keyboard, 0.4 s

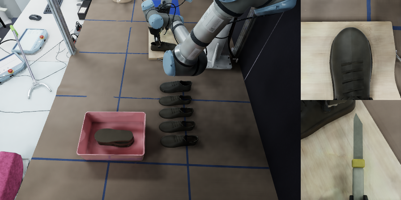R 86 970 1355, -11 97 -22, -89 0 46, 17. L 61 970 1162, 26 96 0, 0 0 -100, 47. Camera 1031, 0 82 57, 100 1 0

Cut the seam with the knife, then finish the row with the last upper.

R> x17 L> x40
